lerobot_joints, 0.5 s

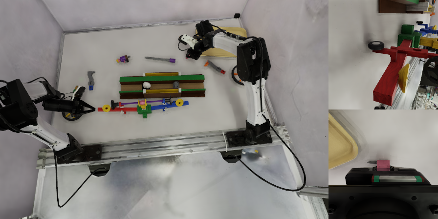R joints 19 133 100 -31 -16 -30, 498 -183 30, 31 40 -86, -80 61 0, 25. L joints 20 102 45 -66 54 39, 200 329 74, -3 -86 -50, -2 -50 87, 0. Camera -145 5 885, 36 -2 -93, -9 -100 -2
{"right_j1.pos": 18.6, "right_j2.pos": 132.9, "right_j3.pos": 100.0, "right_j4.pos": -31.0, "right_j5.pos": -16.3, "right_j6.pos": -30.4, "right_grip.pos": 26, "left_j1.pos": 19.6, "left_j2.pos": 102.2, "left_j3.pos": 44.7, "left_j4.pos": -65.7, "left_j5.pos": 53.6, "left_j6.pos": 39.0, "left_grip.pos": 0}

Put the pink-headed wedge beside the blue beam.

{"right_j1.pos": 18.3, "right_j2.pos": 133.6, "right_j3.pos": 99.8, "right_j4.pos": -30.5, "right_j5.pos": -16.5, "right_j6.pos": -30.8, "right_grip.pos": 17, "left_j1.pos": 19.6, "left_j2.pos": 102.2, "left_j3.pos": 44.7, "left_j4.pos": -65.7, "left_j5.pos": 53.6, "left_j6.pos": 39.0, "left_grip.pos": 0}
